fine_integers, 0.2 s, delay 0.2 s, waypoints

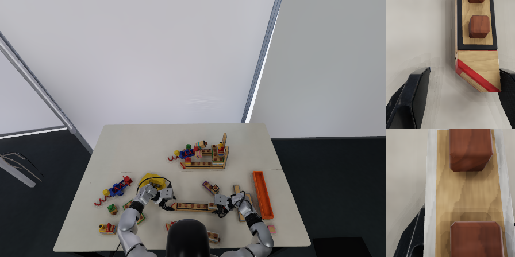R 281 -130 17, 5 71 -70, 100 -9 -1, 31. L 312 80 24, -8 -68 -73, -100 9 3, 54. Camera -64 -9 1015, 67 -3 -74, -4 -100 0
28118,-12951,1700,-18470,-16790,-7554,3135,31171,7994,2387,16924,-18236,6368,5407

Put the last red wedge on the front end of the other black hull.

28215,-12867,1695,-18588,-16654,-7746,1920,30786,16212,5936,16443,-22699,5769,5572
